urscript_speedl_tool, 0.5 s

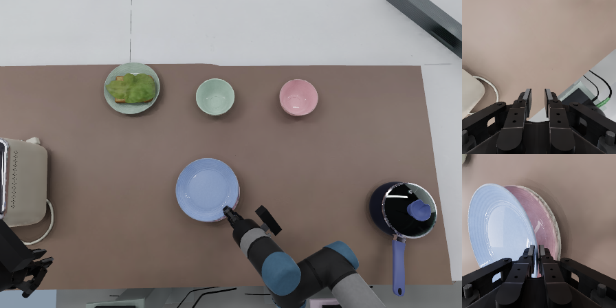R 1 792 -34, -40 81 43, 53 58 -61, 6. L -402 570 -123, 1 100 -3, 74 -3 -67, 18. Camera 869, 1 98 18, 100 -1 0

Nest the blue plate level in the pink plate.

speedl(in_tool([0.001, 0.005, 0.007, 0.00, 0.00, 0.00]), a=5) # right
rq_move(255) # right
speedl(in_tool([0.000, 0.000, 0.000, 0.00, 0.00, 0.00]), a=5) # left
rq_move(200) # left
